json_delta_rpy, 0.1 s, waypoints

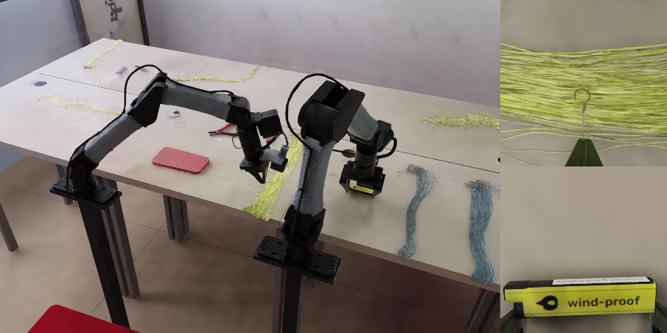R 318 -430 18, 26 1 -97, 3 -100 0, 74. L 236 -146 31, 9 -25 -96, -100 -5 -8, 0. Camera -779 -551 845, 75 33 -57, 40 -92 0

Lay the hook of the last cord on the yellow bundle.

{"right": {"position": {"x": -2.0, "y": 0.6, "z": -1.8}, "rotation": {"roll": 0.3, "pitch": 0.9, "yaw": -0.3}, "grip": 0.83}, "left": {"position": {"x": 0.6, "y": 0.4, "z": -1.9}, "rotation": {"roll": -0.1, "pitch": -0.1, "yaw": 0.3}}}
